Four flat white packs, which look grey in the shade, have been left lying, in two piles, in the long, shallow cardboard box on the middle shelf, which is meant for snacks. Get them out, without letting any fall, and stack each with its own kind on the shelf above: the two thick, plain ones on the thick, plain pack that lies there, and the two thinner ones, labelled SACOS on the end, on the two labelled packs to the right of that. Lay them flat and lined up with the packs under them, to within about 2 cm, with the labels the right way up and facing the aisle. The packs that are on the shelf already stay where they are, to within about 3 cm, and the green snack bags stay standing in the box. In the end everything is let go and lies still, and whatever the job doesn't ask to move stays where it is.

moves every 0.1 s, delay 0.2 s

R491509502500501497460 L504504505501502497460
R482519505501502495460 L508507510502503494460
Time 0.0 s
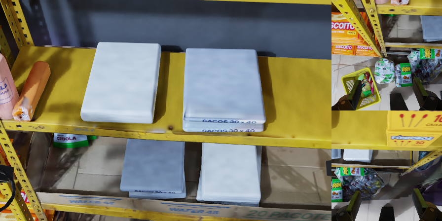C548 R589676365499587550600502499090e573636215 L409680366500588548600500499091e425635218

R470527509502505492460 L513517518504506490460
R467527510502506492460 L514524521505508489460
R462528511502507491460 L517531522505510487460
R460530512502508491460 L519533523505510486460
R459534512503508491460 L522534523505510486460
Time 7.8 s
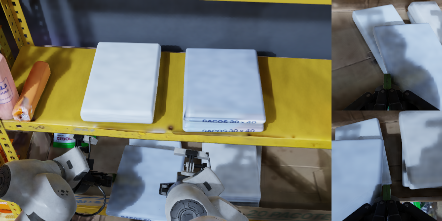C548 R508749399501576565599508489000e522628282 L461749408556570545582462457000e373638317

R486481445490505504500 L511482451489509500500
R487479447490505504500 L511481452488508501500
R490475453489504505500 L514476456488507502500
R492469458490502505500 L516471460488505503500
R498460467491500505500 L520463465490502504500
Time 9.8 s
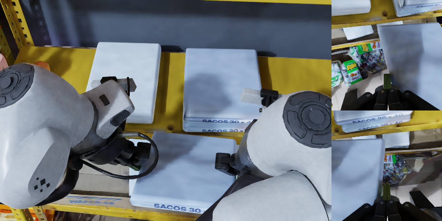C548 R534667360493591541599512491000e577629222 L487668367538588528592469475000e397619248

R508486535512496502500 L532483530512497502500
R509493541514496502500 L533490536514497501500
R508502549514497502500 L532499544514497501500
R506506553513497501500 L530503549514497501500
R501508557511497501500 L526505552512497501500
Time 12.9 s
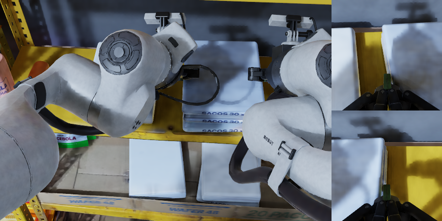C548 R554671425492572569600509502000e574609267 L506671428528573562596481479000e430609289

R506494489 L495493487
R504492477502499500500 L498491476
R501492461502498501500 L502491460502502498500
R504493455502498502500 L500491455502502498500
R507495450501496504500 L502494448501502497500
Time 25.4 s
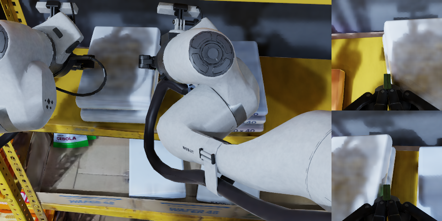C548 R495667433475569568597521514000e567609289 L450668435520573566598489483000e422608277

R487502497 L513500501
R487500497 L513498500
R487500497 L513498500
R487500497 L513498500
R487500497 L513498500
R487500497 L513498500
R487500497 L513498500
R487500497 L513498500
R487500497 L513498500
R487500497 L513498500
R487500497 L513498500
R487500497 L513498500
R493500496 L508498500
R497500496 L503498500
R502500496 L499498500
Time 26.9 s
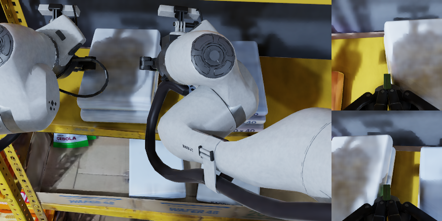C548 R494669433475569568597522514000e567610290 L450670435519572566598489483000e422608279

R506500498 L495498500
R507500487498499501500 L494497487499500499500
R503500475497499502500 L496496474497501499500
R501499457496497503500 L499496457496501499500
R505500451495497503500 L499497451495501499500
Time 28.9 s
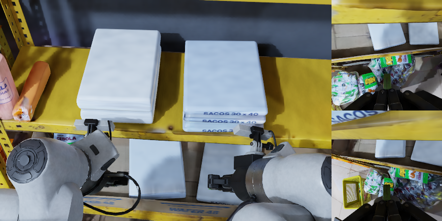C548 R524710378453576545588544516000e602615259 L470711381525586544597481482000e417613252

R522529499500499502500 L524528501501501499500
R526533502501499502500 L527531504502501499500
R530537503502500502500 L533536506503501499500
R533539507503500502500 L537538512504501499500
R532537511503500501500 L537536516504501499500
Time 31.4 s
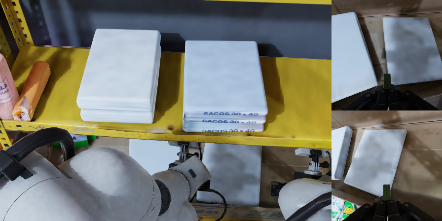C548 R568751404464569563593534515000e635641303 L515751411526575561596487475000e457629320

R504522533502503499500 L506521537501502501500
R503524534502503499500e495525532 L507521538
R503524532 L506524534501501501500e514528517
R502522528 L506524528e515527513
R501521519 L508521518
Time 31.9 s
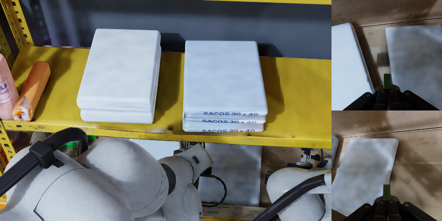C548 R570762419469568566594532511000e635653318 L518761428526575561596489473000e462641331

R502521513 L507520513
R500517508 L505516508
R498513506 L504513505
R496506504 L502507502
R493502502 L501506501
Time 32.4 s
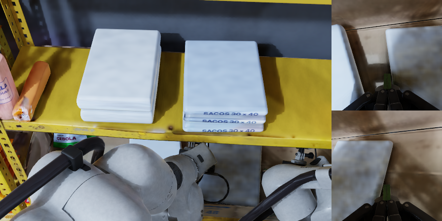C548 R570772427469568566594532511000e634662326 L522771435526574562596490472000e467651335

R493500502e490494508 L502505500
R492500502 L505505499
R489500502 L507505499
R486500501 L510505498
R486494500 L510499497
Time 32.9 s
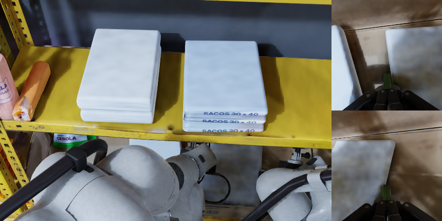C548 R569772427470569566594531510000e631661329 L522771436525574562596490473000e468652335

R486488499 L510493497
R487477497500497502500 L511482493499500499500
R488471496500496502500 L512472490
R490467493499495502500 L513468483499498499500
R488466490499494502500 L511469481499497499500
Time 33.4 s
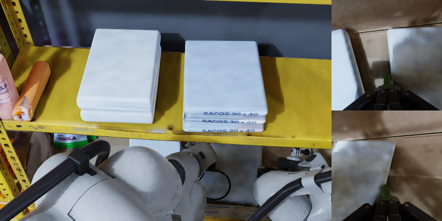C548 R568767427471568567595531510000e627654328 L521767436524574563596491475000e469649331

R488471490499494502500 L511474481499497499500
R489477490499495502500 L512479483499498499500
R487488495500496502500 L511490490
R487494498 L511497495
R486498499 L510501498
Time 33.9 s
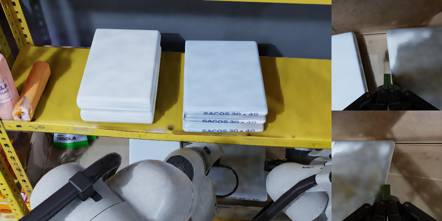C548 R569754424467569564594531516000e627642318 L521753429520574564598490481000e474640318

R486498499 L511500499
R488498499 L512499498
R489498499 L513500498
R488498499 L513500497
R488498499 L512500498
R488498499 L512500498
R488498500 L512500498
R488498500 L512499498
R488498500 L512499498
R488498500 L512499498
R488498500 L512499498
R488497491 L513499488499503497500
R489497482499497502500 L513499479499505495500
R486495469497496503500 L510496467497506493500
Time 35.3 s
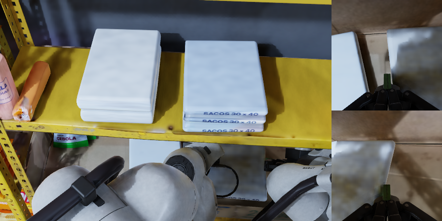C548 R569754423466569564594531516000e627641316 L521754429520575563598490481000e473638317

R484493465496495503500 L508494462496506492500
R479490459494495503500 L502492453494504493500
R474488455492494504500 L497490448493503493500
R468486451489494504500 L491487445489501495500
R467484451487494504500 L489483446487500497500
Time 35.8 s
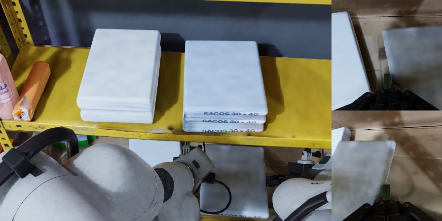C548 R565752408462572558592535518000e627635307 L518752412530577556595480478000e457629320

R465482451485495503500 L487481447485499498500
R466481451484496503500 L488480446485499498500
R466477452483496502500 L488478449484500499500
R468473454483497501500 L489474452484500499500
R470465457484498500500 L491466457485500500500
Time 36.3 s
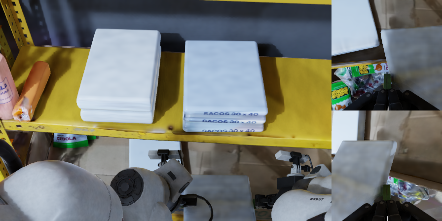C548 R552745384454581537589543515000e617621287 L505745386530588537595473486000e441614300

R472460460486499499500 L493459461486500499500
R478451467490500497500 L499453472491501500500
R480446473492501497500 L501449478493502501500
R484442482495502497500 L505443486497501501500
R486442486497502497500 L507440489498502501500
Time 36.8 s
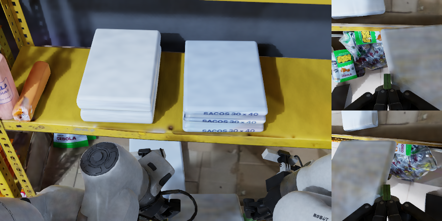C548 R543727367456588517590544506000e608617259 L496727368529594516596472493000e421608274

R490441490500502497500e499514467 L511441493501502501500
R491441490501502497500e497512472 L513442494
R494441493502502497500 L515442496503501501500
R493441494503501498500 L515442496504501501500
R495442496504501498500 L517442497505500501500
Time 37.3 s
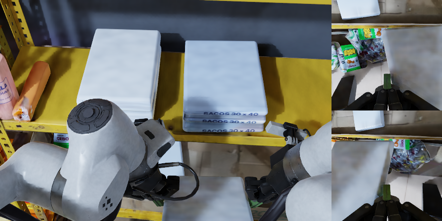C548 R542698362463591518593537501000e607625239 L495698364526595515596475491000e412612258

R496443496504501498500 L518442498505500500500
R496443500506501498500 L519442501507500500500
R497444502507501498500 L519443504508500500500
R497451507509501498500 L520450508510500500500
R497457510510501498500 L520456511511500501500
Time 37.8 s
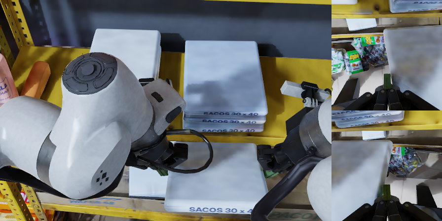C548 R545668362470591528595530503000e606628233 L497669365524594525597479488000e411613252

R496470517511501498500 L519470518512500500500
R495479522512501498500 L519478522513500500500
R494492533514501498500 L518492533515500499500
R494500541516501498500 L518499540516500500500
R493509550515501498500e481484512 L518508549515500499500
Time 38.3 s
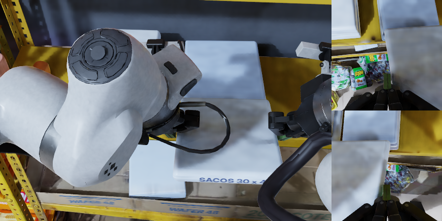C548 R549651371478586546597523505000e603627232 L501651374521587544598484485000e415613252

R493513555513501498500e477478522 L518512553514500499500
R492513558510502498500 L517511556511500499500
R491511557507501498500 L516510555508500499500
R490507554504501499500 L516507553504501498500
R491505554502501499500 L517506553503502497500
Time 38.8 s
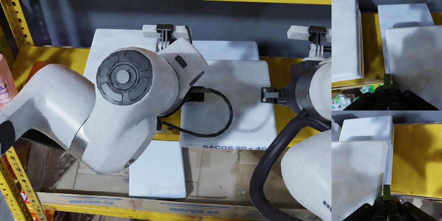C548 R552657400486574566599513505000e593618244 L504657403519575564598488484000e424610265

R489506548500501499500 L516506547501503497500
R489505543499501499500 L516505541500504496500
R489505531 L516504529499504496500
R488505525499500500500 L515505522499505495500
R487509514 L514509512499504496500
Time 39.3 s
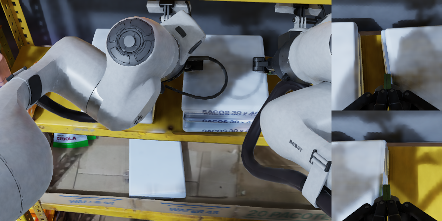C548 R555661423492575566600509502000e585610265 L506661427523574564597485482000e430609284

R487510509 L514510507500502497500
R487506502 L514506500
R488502500 L515502497
R488500499 L514502497
R488500499 L514502497
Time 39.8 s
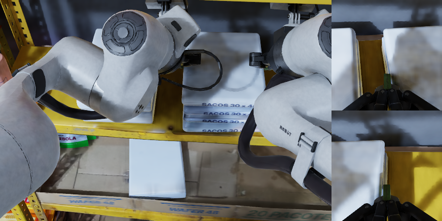C548 R555664428493575566600509501000e583609271 L506664431526574563597483480000e431609290

R488500499 L514502497
R487500499 L514502497
R487500499 L514502497
R488500499 L514501497
R488501499 L514501497
R487501499 L514501497
R487501499 L514501497
R487501499 L514501497
R488500499 L514501497
R492500499 L509501498
R497501499 L504501498
R502501498 L500502498
R506501498 L495502498
R506498487 L495499487
R504496477501500500500 L495496478501500501500
R501496461502501499500 L497495462502501501500
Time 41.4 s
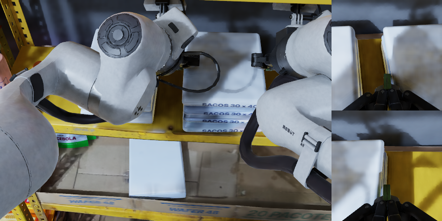C548 R556664426491575566599510502000e584610267 L505664429527573562596482479000e430609286

R502498455502502499500 L495498457
R499502449502503499500 L492501453501501500500
R497503446502503499500 L491504450501502499500
R494510446501504498500 L488510451500503499500
R492516449501504498500 L485516455500503499500
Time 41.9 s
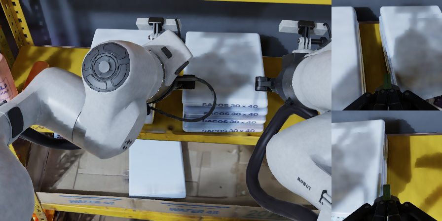C548 R554662406492573568600509501000e588614250 L502663410528572563596483477000e425609270

R488524460499503499500 L483523465498503498500
R486528467499503500500 L482528472497503498500
R483537476497503500500 L478537480496504498500
R479543481497502500500 L477543484496504497500
R477549488497501500500 L477549489496504496500
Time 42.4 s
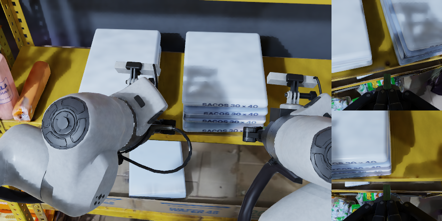C548 R546675383498574568600507495000e587623232 L492675390533575558594480472000e413612255

R477549494497501500500 L477550493497504496500
R478550498 L478549496498504495500
R478550500498501499500 L479551498498503495500
R479550501 L480551499499503495500
R478549502 L481549500500503494500
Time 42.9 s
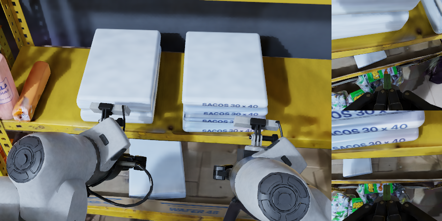C548 R534701379499577563600507494000e578619238 L479701386542576550590471468000e402613262

R481544505502500499500 L483545502501503494500
R483542505 L485542502501503494500
R484537508502500499500 L486539505502502495500
R483536510501499499500 L486537507502502495500
R484534514502499499500 L486537510503501496500
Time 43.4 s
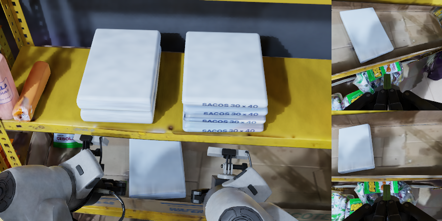C548 R525722380499577564600505495000e559614252 L472722386550572548586464465000e389616282

R485534516502498500500 L488536513503501496500
R485535523502498500500 L489534520504500496500
R485536530502497501500 L489532526504500496500
R485532540502496502500 L490528535505499498500
R486529545502495503500 L492524540505498499500
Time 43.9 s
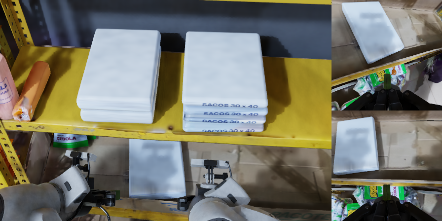C548 R518739388498575566600504498000e532622269 L466740392556567550583458463000e373632307

R491519543501496503500 L496515540505497501500
R492512537501496503500 L498510535504498501500
R494506526500497502500 L498504527503498501500
R497505521500497501500e504504527 L498502522502498501500
R498502511 L499500512
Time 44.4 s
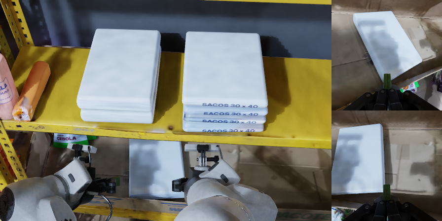C548 R514749408490573567600508505000e518633292 L464750409555563555584460463000e369647323

R499499504 L499499506
L498499502
L497498501
L498497501
L498497501
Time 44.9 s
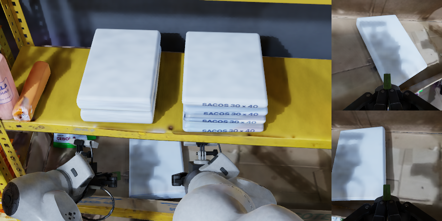C548 R514750412488573567599509508000e519634298 L464751413554563556584461463000e370648326

L499498501
hold
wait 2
R500506510501499500500 L500506509501499500500
R500512521501498500500 L501512517501498500500
R499521534502496501500 L503520528502497500500
